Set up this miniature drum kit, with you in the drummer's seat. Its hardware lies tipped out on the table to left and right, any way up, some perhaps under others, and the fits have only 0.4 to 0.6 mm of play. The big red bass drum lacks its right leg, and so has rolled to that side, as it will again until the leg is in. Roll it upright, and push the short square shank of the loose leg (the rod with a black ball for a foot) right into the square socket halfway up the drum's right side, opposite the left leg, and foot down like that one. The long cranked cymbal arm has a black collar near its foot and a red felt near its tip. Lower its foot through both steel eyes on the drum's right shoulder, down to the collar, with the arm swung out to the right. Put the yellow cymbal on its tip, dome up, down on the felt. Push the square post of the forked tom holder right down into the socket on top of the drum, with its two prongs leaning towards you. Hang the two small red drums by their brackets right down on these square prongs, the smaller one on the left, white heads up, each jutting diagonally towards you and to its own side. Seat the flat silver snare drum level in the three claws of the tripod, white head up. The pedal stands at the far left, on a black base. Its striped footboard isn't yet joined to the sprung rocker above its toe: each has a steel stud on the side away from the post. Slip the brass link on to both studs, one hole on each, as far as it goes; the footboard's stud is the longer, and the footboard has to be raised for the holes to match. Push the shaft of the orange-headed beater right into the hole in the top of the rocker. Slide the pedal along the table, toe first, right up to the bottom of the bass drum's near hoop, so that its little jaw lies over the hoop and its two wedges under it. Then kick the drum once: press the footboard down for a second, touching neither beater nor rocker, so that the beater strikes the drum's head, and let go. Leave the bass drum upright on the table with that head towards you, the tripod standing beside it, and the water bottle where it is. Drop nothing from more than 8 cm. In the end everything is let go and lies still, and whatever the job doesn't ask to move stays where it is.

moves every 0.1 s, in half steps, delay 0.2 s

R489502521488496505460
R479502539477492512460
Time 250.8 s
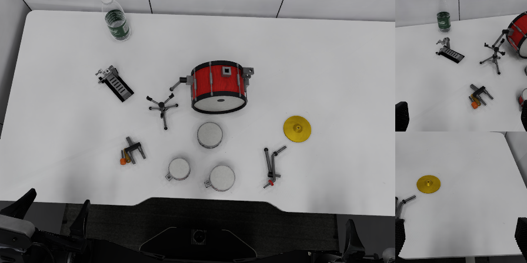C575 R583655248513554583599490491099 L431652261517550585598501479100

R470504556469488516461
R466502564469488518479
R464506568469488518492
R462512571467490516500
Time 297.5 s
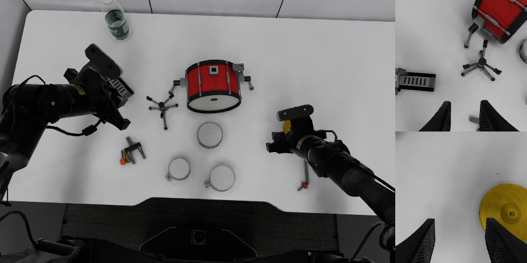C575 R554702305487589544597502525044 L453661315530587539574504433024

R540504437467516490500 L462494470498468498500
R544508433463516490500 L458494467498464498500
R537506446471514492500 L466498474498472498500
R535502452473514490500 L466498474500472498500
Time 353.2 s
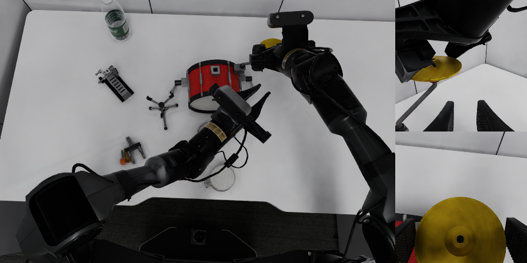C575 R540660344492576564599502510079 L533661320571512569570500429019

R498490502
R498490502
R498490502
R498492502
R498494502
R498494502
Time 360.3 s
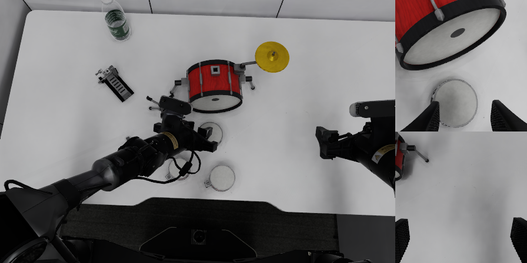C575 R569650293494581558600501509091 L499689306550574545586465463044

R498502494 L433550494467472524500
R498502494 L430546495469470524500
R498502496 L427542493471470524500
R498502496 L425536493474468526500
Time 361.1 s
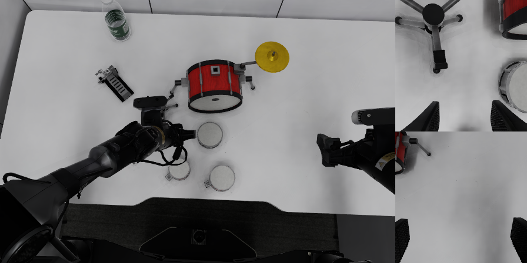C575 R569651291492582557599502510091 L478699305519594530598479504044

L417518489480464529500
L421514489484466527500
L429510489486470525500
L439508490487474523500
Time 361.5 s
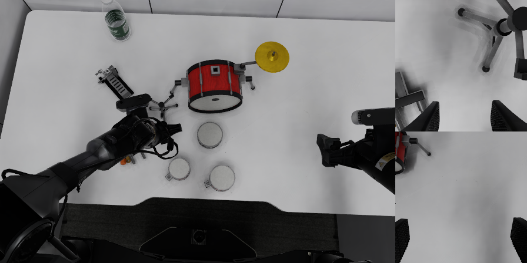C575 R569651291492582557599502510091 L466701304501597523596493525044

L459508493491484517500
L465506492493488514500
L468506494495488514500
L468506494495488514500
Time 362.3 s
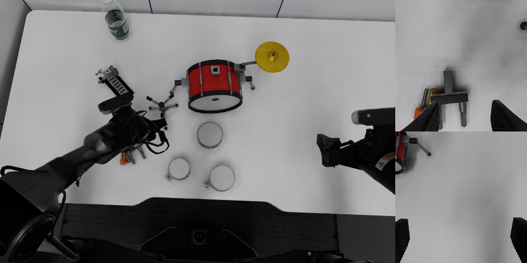C575 R569651291492582557599502510091 L455701303485598515590507544044

L476506494495494510500
L482506493497496508500
L486506495497498508500
L488508495497500508500
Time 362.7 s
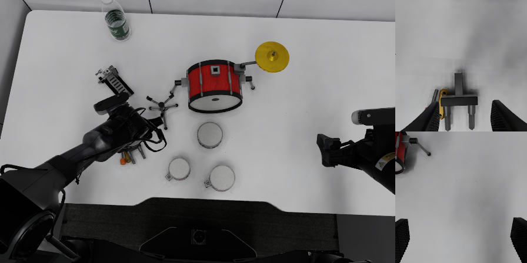C575 R569651291492582557599502510091 L453701302482597513587510547044

L488508495496500506500
L488508497496500506500
L490506495496500506500
L494504496
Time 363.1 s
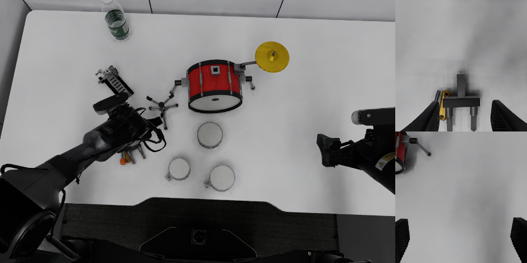C575 R569651291492582557599502510091 L452701302480597513587511548044

L496502498
hold
hold
hold
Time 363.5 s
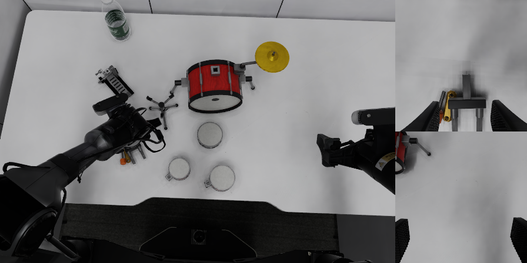C575 R569651291492582557599502510091 L451701302478597511587514548044

L498516504500500500482
L495532510502498500482
L495542512502498500491
L495544512
L496534506
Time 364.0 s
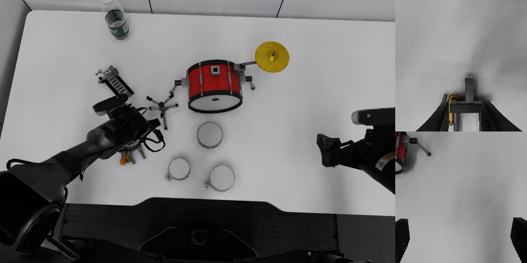C575 R569651291492582557599502510091 L450704302476597510586516548027

L496530502
L496526500
L496526500
L496522500
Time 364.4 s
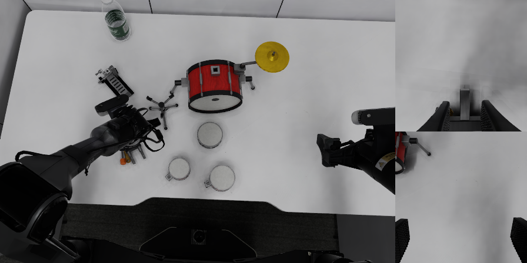C575 R569651291492582557599502510091 L449709304477597511586515549026

L496520498
L496522498
L496522498
L498516498
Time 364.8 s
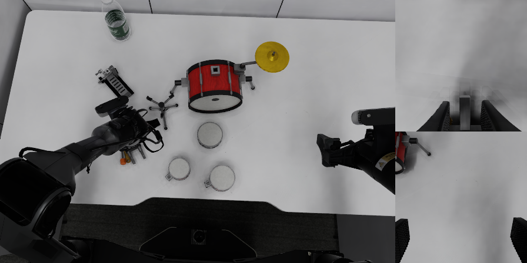C575 R569651291492582557599502510091 L449712304477597511586515549026

L500510498
L502506496
L502506496
L500506496
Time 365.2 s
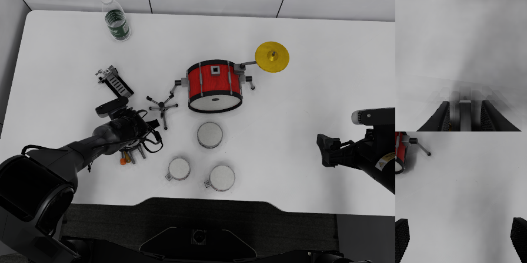C575 R569651291492582557599502510091 L448714305477597511586515549026

L500506496
L502504496
hold
hold
L500502500
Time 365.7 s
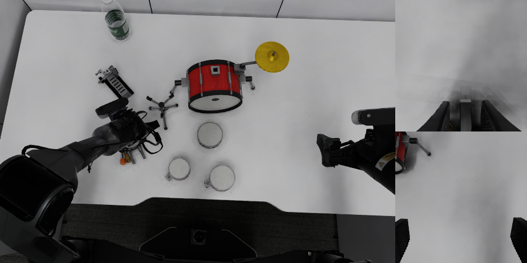C575 R569651291492582557599502510091 L448714304477597511586514548026

hold
L500504500
L500504500
L500504500
L500504500
hold
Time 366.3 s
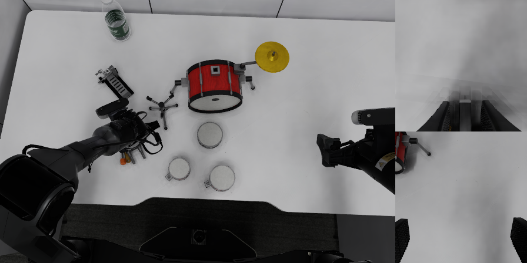C575 R569651291492582557599502510091 L448715304478597512586514548026

hold
hold
hold
L498502500500500500474
L498502500500500500474
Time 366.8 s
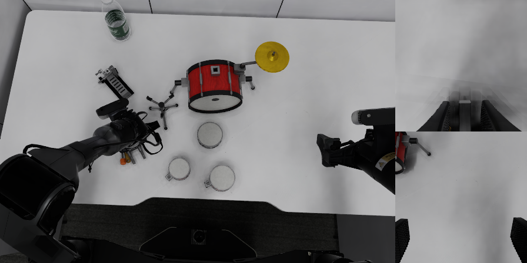C575 R569651291492582557599502510091 L448715304478597512586514548026

L500500500500500500489
L500500500500500500491
L500500500500500500491
L500500500500500500491
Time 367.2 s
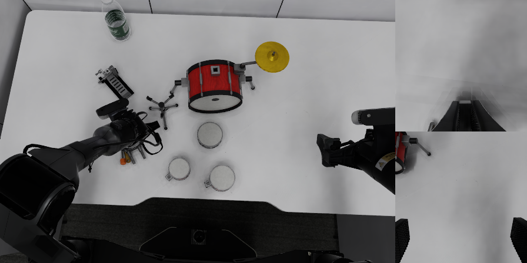C575 R569651291492582557599502510091 L448715304478597512586514548010

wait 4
R511496519511500491472 L504472498500500496491
R523492539523500480472 L510446493500498494491
R526486554532496474485 L527430484495494484491
R522478561538494471500 L542424475492490476491
R512474559538488473500 L537446482495492480491
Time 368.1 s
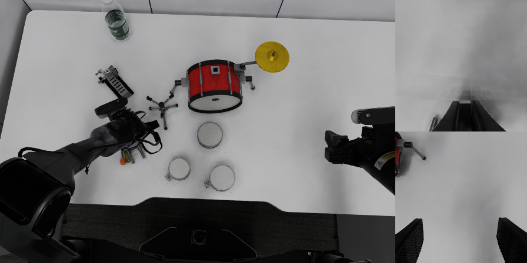C575 R571651293496579561599497510065 L449712304479597511586513549010

R502472556538486473500 L523466490497496488491
R489472553537482476500 L514482497
R481472549537480478500 L510484501
R471474544535474478500 L510484503
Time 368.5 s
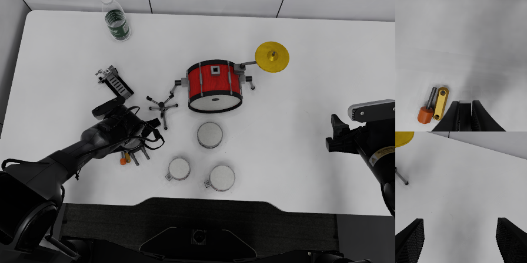C575 R573647302503565576597479513064 L452706301486599508585508552010

R461476541533472480500 L510484503
R450478533531468482500 L508486501
R444480528529466484500 L506492502
R437484518525464484500 L527480488497496486491
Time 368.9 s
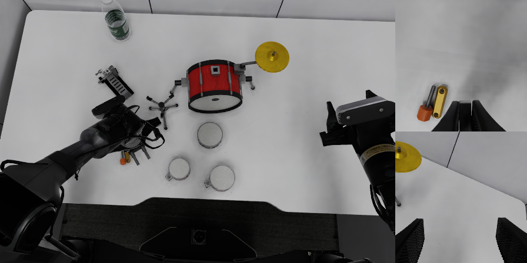C575 R569643308499549587591465520064 L453704301487599508585507552010

R435488512523464486500 L549466477494492472491
R448494507517472489500 L547470479494492474491
R446496503515472491500 L557468478492494470491
R438500498515468491500 L565468478490494467491
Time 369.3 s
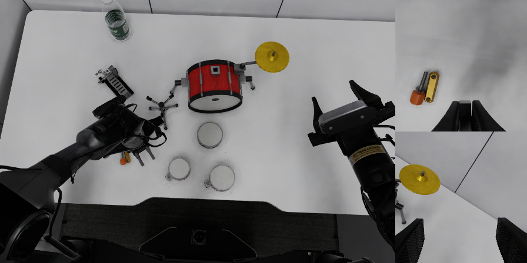C575 R561640310487537592584456530064 L458701299496600506584500555010

R446500497511472491500 L555474482492494472491
R441504492511470491500 L561472486492494470491
R435506488511466491500 L569470489492494466491
R443506490508470493500 L558476492492496472491
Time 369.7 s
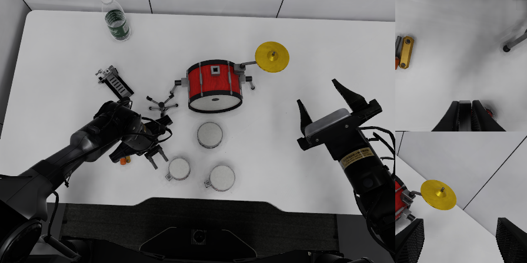C575 R553640310475531592577450538064 L467696296512599502581489558010

R441508482508468493500 L562470494494496470491
R434512474506464496500 L568466496494494466491
R442514478504470496500 L558470498494496472491
R440514472504468498500 L562464500496496468491
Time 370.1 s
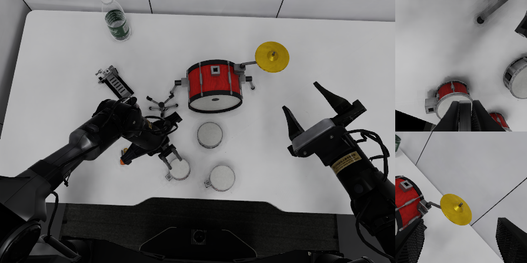C575 R545640307462527588568444547064 L477692295528596498576479561010

R438520466504466496500 L566458502496494466491
R446518469502470496500 L556464502496496470491
R446520463502466494500 L559456506496494468491
R443524458500464496500 L563448508498494466491
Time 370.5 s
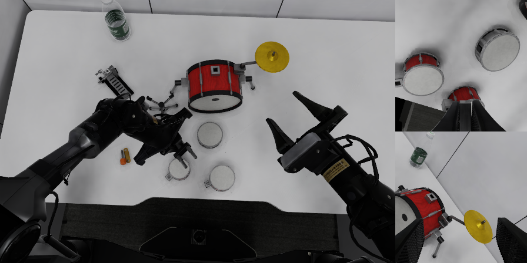C575 R536642303448525582559441556064 L487686294544589496570468564010

R449524461498468496500 L555454508498494470491
R449526455498468498500 L555450508498494470491
R447528449496466496500 L557444510498494466491
R453526455496468496500 L549450511500494470491
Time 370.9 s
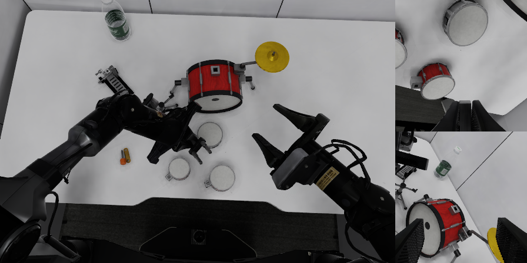C575 R529645296436526572546439564064 L496678295559580496562458567010

R468518472498480498500 L549444513500494468491
R483512487498490500500 L545442515500494470491
R490508495 L543442517500494470491
R492506499 L529462512501494480491
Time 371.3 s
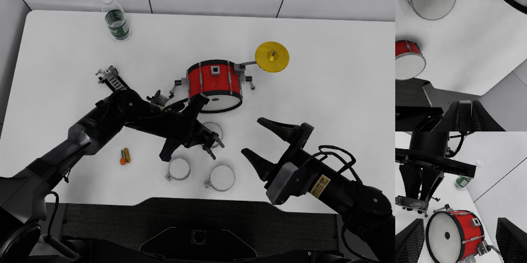C575 R523647290427528562536438570064 L504670296572569497552449569010

R494506498 L523470511499496484491
R494506498 L521472511499496486491
R496504498 L521472511501496486491
L519476509499496486491
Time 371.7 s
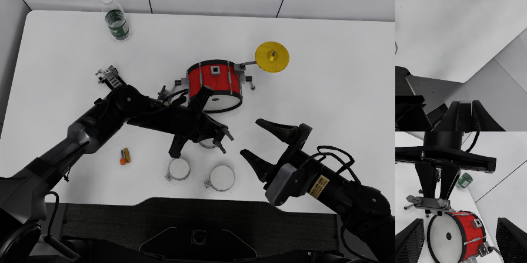C575 R522648290426528562535438570064 L509663298580560498544444570010

L515482509499496488491
L513482509499496490491
L513484509501496492491
L511484509501496492491
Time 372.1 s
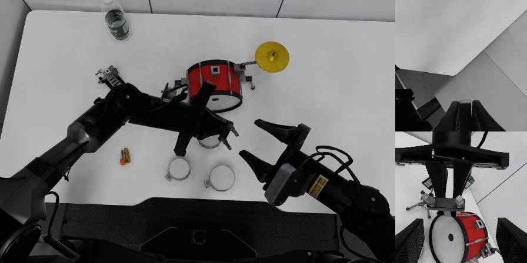C575 R522648290426528561535439571064 L512659298584554499539441571010

L511486511501496492491
L509490511502496494491
L507494510
L505498510
